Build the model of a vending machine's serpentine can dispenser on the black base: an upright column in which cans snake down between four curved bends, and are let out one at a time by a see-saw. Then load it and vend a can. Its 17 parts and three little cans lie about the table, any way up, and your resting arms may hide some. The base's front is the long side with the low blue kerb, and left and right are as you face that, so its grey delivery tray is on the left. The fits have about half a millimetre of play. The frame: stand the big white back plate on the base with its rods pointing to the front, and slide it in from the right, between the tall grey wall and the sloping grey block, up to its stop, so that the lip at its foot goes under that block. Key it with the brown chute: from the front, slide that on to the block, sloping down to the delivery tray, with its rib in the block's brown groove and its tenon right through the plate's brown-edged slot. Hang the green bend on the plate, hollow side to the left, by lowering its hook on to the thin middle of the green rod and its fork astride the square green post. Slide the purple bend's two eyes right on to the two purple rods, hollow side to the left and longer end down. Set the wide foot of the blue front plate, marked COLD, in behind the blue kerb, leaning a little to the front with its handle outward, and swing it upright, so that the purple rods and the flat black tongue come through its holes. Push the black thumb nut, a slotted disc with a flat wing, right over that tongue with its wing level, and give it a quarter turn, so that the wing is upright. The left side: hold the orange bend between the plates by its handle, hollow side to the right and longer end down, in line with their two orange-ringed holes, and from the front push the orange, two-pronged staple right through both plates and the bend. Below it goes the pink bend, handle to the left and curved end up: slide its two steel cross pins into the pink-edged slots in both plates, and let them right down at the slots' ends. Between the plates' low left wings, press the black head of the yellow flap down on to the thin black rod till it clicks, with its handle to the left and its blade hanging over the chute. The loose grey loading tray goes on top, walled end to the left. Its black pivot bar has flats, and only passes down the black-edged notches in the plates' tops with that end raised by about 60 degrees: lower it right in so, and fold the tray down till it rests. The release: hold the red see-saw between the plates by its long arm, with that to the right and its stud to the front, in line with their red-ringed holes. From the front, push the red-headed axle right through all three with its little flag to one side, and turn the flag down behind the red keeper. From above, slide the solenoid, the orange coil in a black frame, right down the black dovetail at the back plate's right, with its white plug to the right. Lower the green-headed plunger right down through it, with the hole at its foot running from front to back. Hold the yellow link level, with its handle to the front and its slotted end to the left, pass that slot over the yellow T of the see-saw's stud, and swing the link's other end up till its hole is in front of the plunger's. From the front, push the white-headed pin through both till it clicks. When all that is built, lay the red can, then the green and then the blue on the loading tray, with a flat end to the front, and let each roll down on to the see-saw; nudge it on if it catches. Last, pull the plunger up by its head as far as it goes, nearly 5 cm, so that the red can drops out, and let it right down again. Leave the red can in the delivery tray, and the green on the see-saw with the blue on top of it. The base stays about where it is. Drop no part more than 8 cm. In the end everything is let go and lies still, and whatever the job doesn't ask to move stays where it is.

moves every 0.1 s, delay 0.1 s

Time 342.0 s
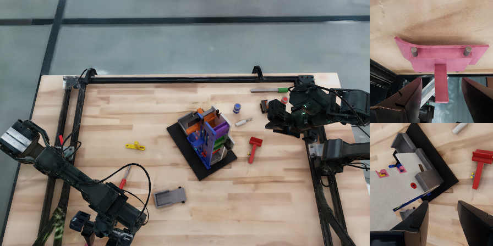C564 R562710342442580512578560483028 L427751259470571437594510467038

L499503497
L498504497
L499503497
L498503498
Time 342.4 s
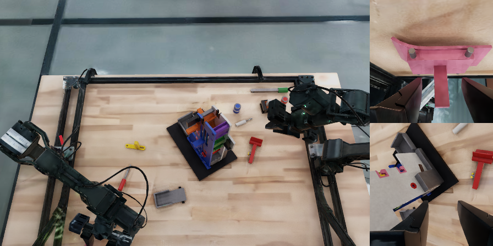C564 R562710342442580512578560483028 L427752258470571437594510467038

L498503497
L498504497
L498504497
L498504497
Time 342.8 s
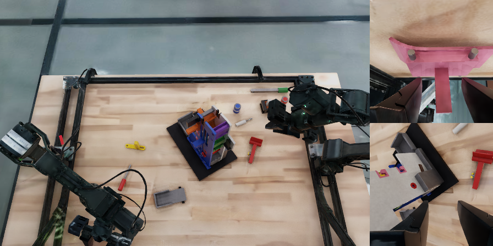C564 R562710342442580512578560483028 L426754257470571437594510467038

L499502498
L499501500500500501463
L499500500500500500463
L500501500500500500476
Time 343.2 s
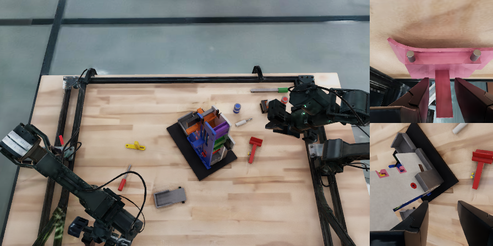C564 R562710342442580512578560483028 L426754256470571437594510467019

L500500500500500500488
L500500500500500500488
L500500500500500500488
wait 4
L500492500
L500484500
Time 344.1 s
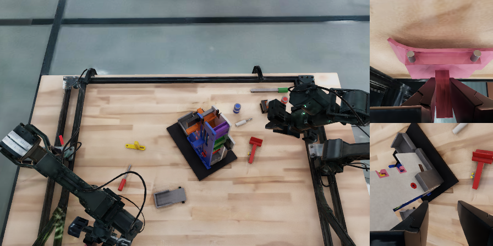C564 R562710342442580512578560483028 L426754256470571437594510467013

L506475498498500497490
L512472497496501494490
L515479497495501493490
L514488497496501493490
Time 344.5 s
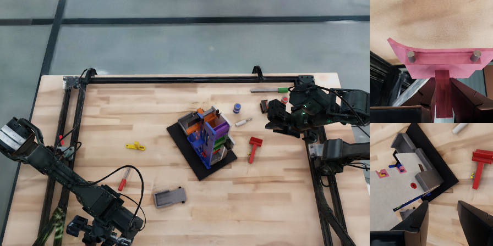C564 R562710342442580512578560483028 L429746255473571435594505467013

L514493497496501493490
L514492497496501493490
L514493497496501493490
L510494497497501495490
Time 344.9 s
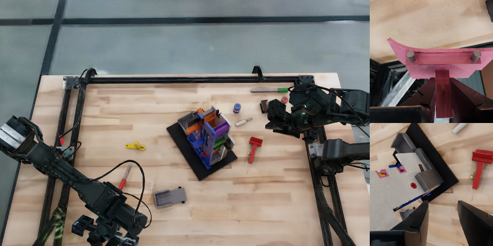C564 R562710342442580512578560483028 L434743254479570432594495465013

L510495498498501495490
L512494498497501494490
L513493499497501493490
L514492499497501493490
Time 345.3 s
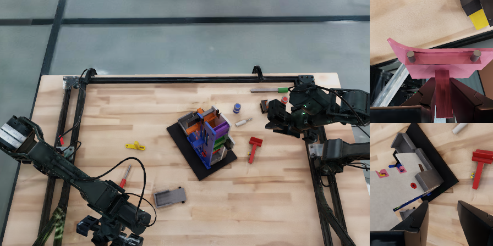C564 R562710342442580512578560483028 L439740253483569429593486465013

L514492498497501493490
L510494498497501495490
L510495499498501495490
L511494499498501494490
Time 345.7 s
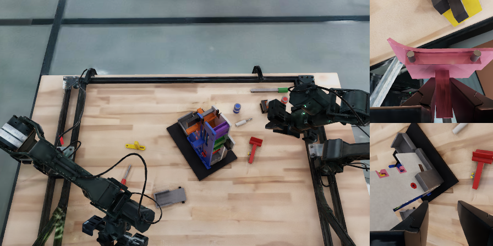C564 R562710342442580512578560483028 L444738253488567427591478464013

L514493499497501493490
L514492499497501492490
L514493499497501492490
L509495499498501495490
